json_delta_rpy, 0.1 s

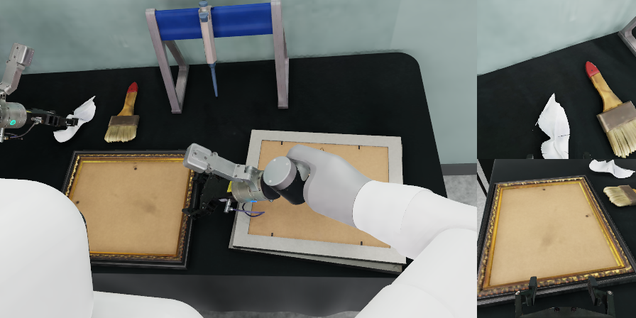R 393 41 60, 12 84 -53, 99 -14 0, 69. L 596 418 69, 55 -18 -82, -30 -95 1, 68. Camera 11 -208 875, 50 17 -85, 9 -99 -14

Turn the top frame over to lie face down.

{"right": {"grip": 0.99}, "left": {"position": {"x": -0.6, "y": -0.5, "z": 0.0}, "grip": 1.00}}
